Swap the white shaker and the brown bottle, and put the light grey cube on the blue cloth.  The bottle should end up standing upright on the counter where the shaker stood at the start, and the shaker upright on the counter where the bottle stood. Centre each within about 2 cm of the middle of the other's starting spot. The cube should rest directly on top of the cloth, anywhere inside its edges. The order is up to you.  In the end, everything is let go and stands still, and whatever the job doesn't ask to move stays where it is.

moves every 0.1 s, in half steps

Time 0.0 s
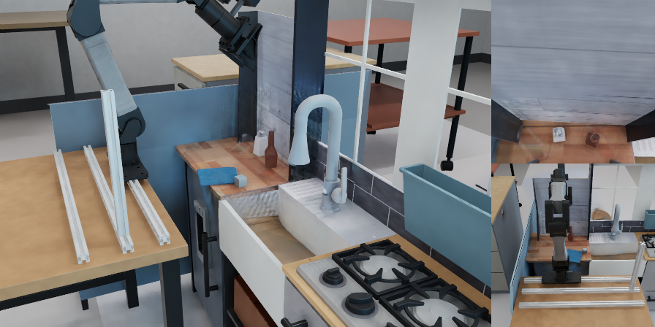C523 R505571570568566531542499409074

R500530504503498499500
R500558511503496497500
R496568509
R493588512501494503500
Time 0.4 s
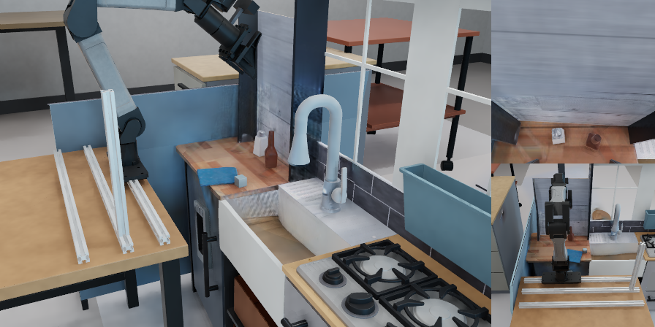C523 R505577570569565531542499409074

R499590517503492499500
R499596522504490495500
R497570521504490495500
R498566525505486493500
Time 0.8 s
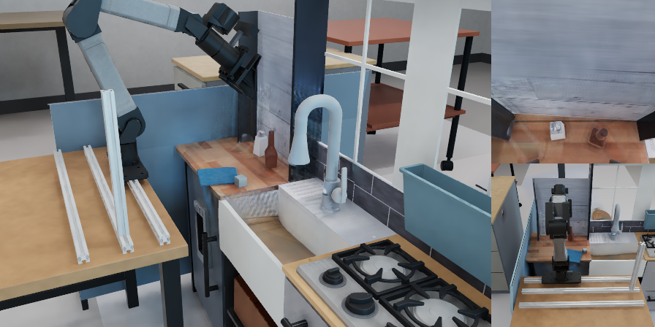C523 R505590570569565532543499410074

R501566529507484490500
R496590529507482490500
R490574522504486495500
R493574525504486495500
